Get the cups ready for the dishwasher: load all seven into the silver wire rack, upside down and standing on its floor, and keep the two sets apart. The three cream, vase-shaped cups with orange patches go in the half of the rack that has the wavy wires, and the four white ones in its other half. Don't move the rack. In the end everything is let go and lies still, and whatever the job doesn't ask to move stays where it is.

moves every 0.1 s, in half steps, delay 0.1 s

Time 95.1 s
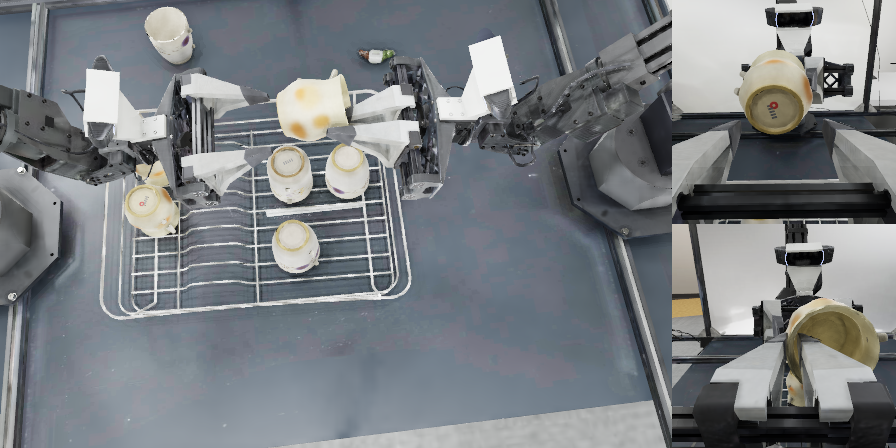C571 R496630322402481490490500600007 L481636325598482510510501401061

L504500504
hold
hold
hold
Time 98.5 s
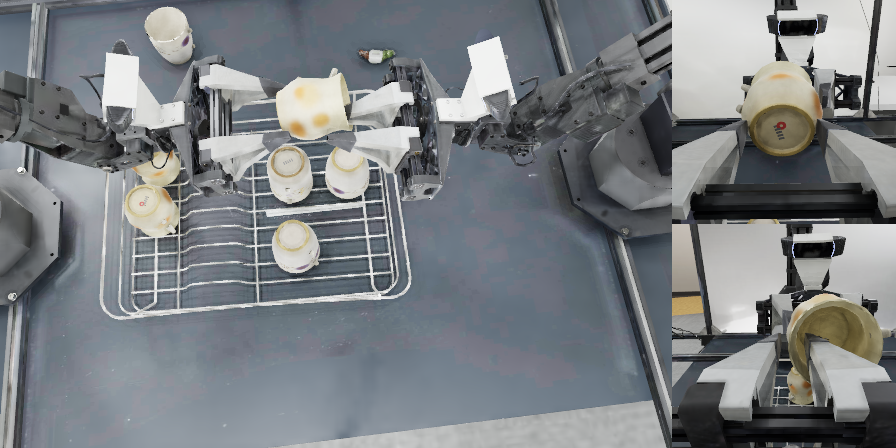C571 R496630322402481490490500599017 L486634327598481508508501400052

R516500503 L482502497502500504490
R530502504 L466502493500500506490
R547512510500500494500 L447502486499500516490
R561520511501500488500 L437506481498500526490
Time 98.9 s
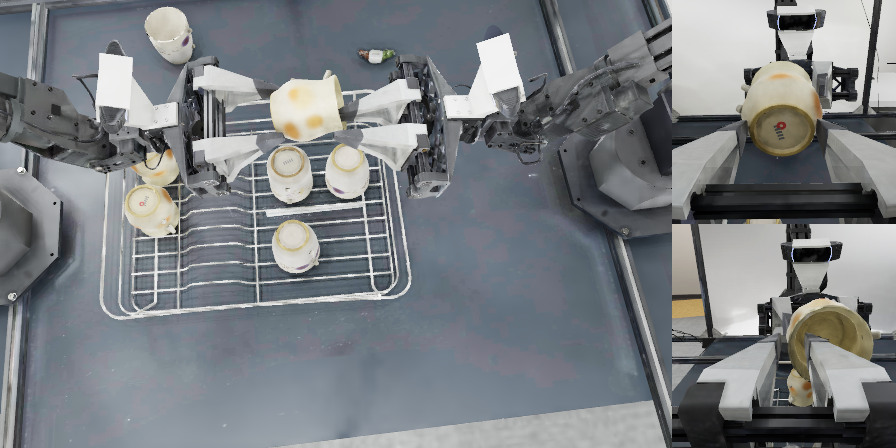C571 R500629322402481490490500599017 L482634326599485508508501400052

R565534517502500478540 L432510472497500536490
R566548522502500472540 L431514466497502542490
R556560527502502470531 L431516464496504544490
R548564530502504472512 L435520466494504546490
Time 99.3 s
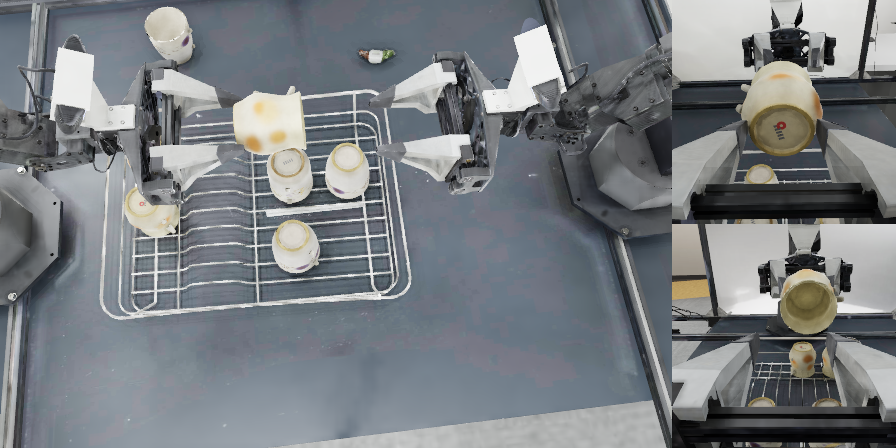C571 R510633324401492489489501599059 L471634321600506508508501400052

R530550523501504482500 L439524467496504548490
R515532513501502490500 L443524465496504548490
R507522509500502494500 L447518465496506546490
R505516508 L451510466496506544490
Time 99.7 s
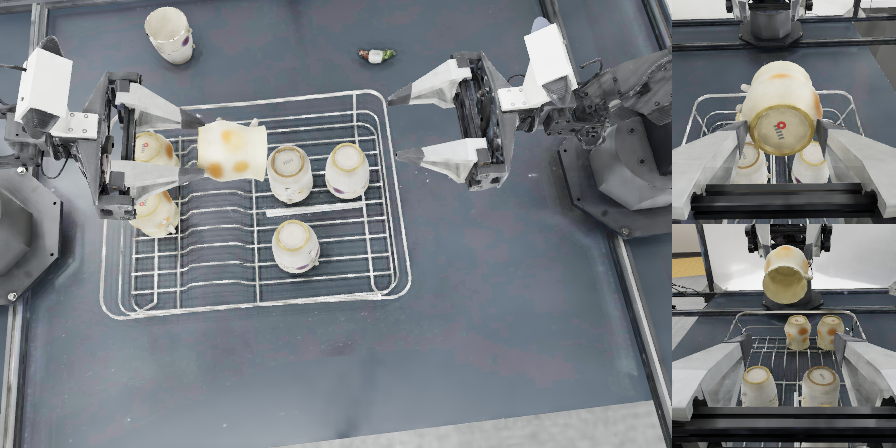C571 R514637326401498489489500599062 L461638316594534505505500400052

R505516508 L454508468496506544490
R503518508500502494500 L454508468496506544490
R501516506 L456512468498508544490
R500508504 L456516468498508544490
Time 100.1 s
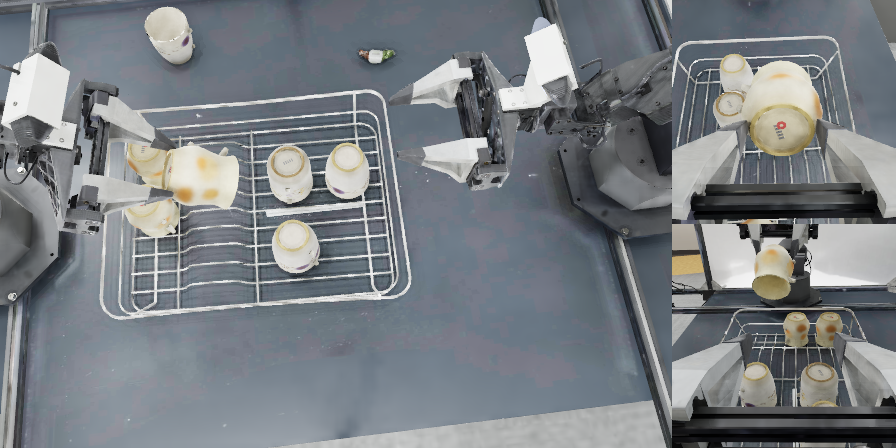C571 R514638326401499490490500599062 L452639310582557501502499400052

R500506502 L458520470498508544490
L460522471498508544490
L462528473500506544490
L464534475502508544490
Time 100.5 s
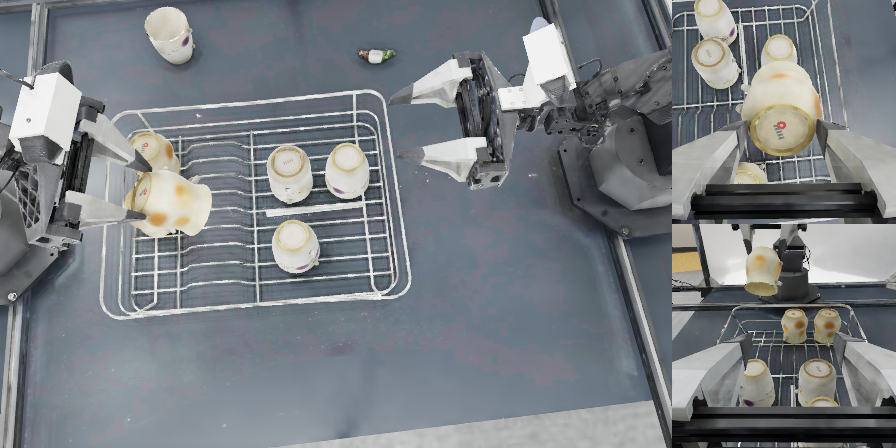C571 R514639327400500490490501600062 L445643305565576497498498400052

L466542477502508546490
L469546481502506546490
L473552482504504547490
L475556484506504545490
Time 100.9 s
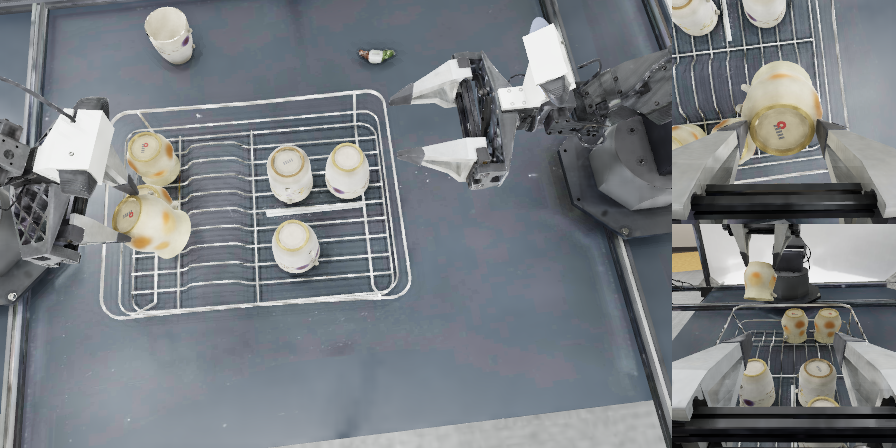C571 R514639327400500490490501599062 L439651302542591496495498400052

L477562486506504545490
L479562488504502545490
L483564493504500543490
L487558493505498537490
